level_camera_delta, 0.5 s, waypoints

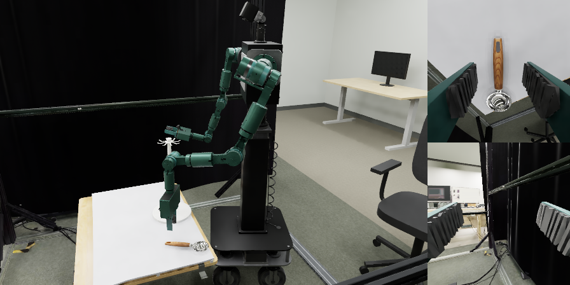R -329 691 2163, -97 -25 -1, -1 0 100, 80. L -191 842 1230, 0 100 0, 19 0 98, 49. Base. Camera 957, 0 34 94, 100 0 0

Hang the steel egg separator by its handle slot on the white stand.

R500500500500500500500 L525564494499499499499 B500500500
